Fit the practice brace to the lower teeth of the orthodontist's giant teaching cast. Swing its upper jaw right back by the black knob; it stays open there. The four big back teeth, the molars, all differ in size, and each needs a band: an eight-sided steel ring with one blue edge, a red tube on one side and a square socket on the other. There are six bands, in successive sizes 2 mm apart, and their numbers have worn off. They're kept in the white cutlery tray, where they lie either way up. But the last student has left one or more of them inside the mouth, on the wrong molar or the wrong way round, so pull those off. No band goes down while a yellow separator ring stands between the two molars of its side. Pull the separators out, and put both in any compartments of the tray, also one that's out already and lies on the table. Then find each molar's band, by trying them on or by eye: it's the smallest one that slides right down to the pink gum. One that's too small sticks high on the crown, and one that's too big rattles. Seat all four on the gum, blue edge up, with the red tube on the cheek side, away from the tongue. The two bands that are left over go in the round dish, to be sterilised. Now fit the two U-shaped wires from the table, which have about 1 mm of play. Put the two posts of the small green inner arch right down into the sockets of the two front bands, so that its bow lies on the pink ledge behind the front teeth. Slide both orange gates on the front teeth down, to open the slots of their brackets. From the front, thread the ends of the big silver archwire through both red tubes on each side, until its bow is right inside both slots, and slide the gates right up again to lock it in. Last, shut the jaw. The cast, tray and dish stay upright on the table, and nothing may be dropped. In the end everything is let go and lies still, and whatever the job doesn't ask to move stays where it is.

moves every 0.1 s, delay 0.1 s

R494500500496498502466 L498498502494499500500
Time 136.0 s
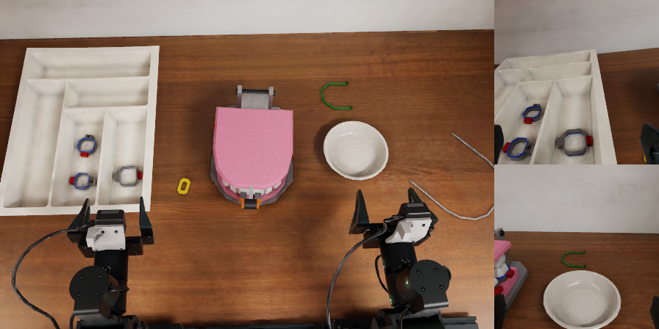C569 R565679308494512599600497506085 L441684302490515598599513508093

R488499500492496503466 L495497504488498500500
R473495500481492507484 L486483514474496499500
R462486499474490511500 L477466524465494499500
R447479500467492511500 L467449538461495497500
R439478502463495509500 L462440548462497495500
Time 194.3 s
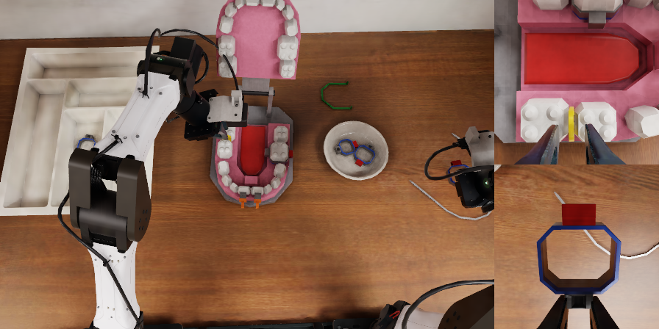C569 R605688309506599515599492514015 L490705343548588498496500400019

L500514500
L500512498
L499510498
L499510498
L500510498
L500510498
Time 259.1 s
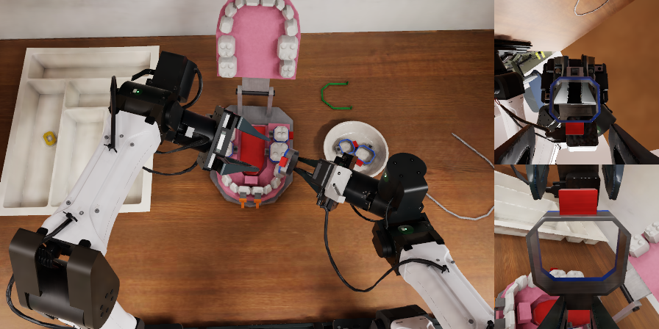C569 R519670316415521548534451581016 L510660315590540485534453581051

L514494490
L515493489499498503500
L514496491498497504500
L513500493497497504500
L506503497497497504500
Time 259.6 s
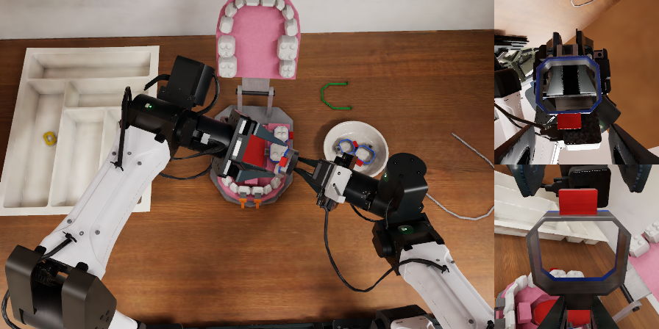C569 R519670316415521548534451581016 L518656310591539485535450579051

L501505500497497504500
L498505503499497503500
L498504503500497503500
L498503502500498503500
L498502502500498503500
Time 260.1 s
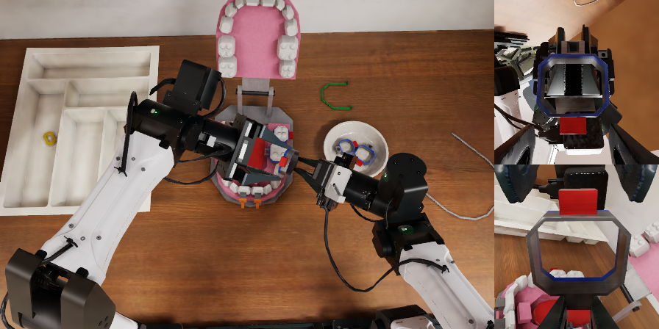C569 R519670316415521548534451581016 L518657310590540485534453581051

L499502502
hold
hold
hold
hold
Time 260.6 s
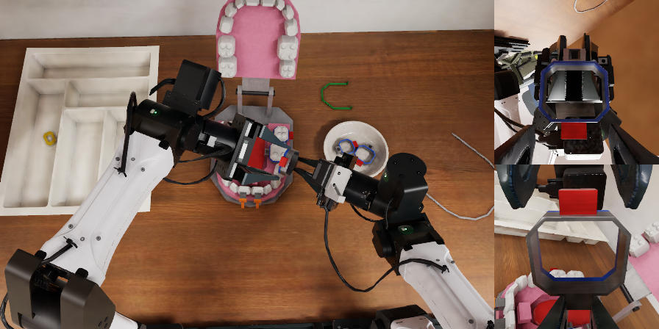C569 R519670316415521548534451581016 L518658310590542487534454582051

L500498500
L500498500
L500498500
L501498500
L501497500
L501497500501501499500
L500497501
L500497501
L501497501
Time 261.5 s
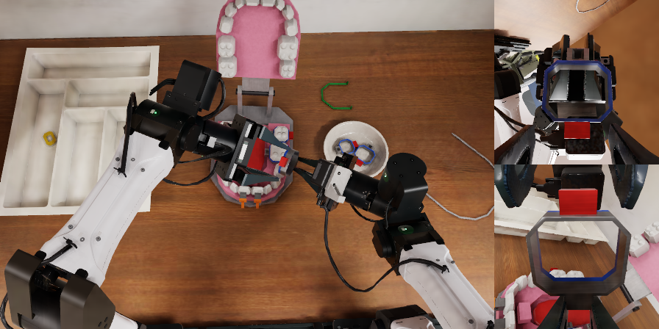C569 R519670316415521548534451581016 L518658310589543486534455582051

L501497502
L501497502
L501497501
hold
hold
hold
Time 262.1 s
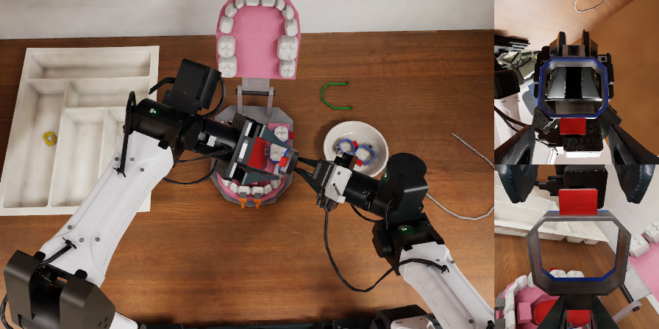C569 R519670316415521548534451581016 L518657310590542487534453582051

L500500501500500499460
L500501501500500500460
L500501501500500500478
L500501501500500500491
L500501501500500500492
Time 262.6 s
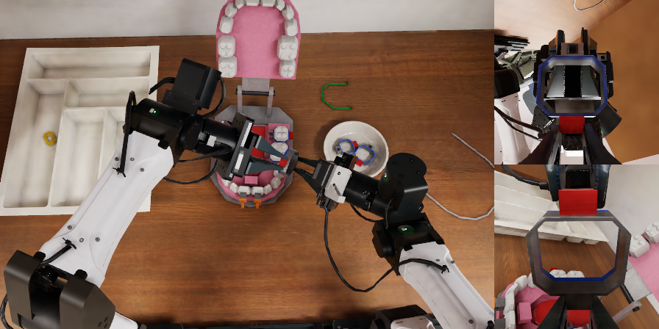C569 R519670316415521548534451581016 L518656310590542486534453581016

L500501501500500500492
hold
hold
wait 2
R500500500500500500520
R500500500500500500520
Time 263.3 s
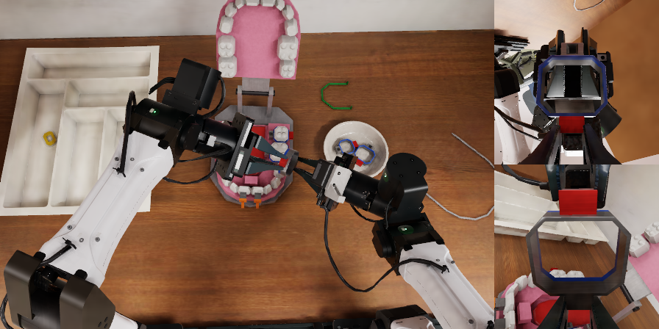C569 R519670316415521548534451581020 L518656310590542486534453581016

R500500500500500500515
hold
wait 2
R507499497 L493502504
R513498493500499499500 L487503508500499500490
R525496489499500499500 L479508516509502500490
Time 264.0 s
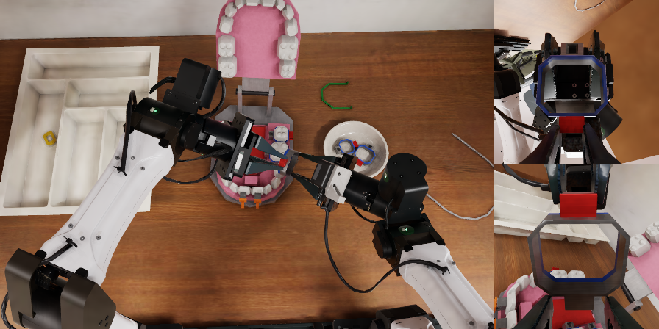C569 R521670315415522548534453582035 L517657310590542486535454582016

R535494487499500499500 L474512522518505500490
R534503512488506497490 L476518526534513500490
R529513537477511494490 L479522527546520501490
R526524559470516490495 L481524527553525502490
R530537571467520485500 L480526527557527504490
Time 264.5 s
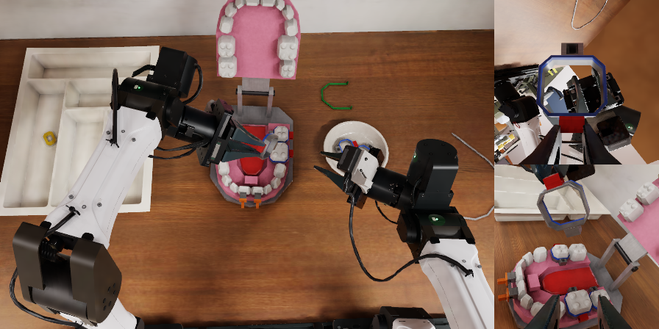C569 R532673323422540547541477588026 L508664320588547489544430556016

R533541575468520481500 L480527528557529505490
R534540576470519478500 L479528527557531506490
R535542575473517476500 L479528527556533506490
R535543574475516474500 L479528527555535507490
R534544573479514473500 L479528527554537507490
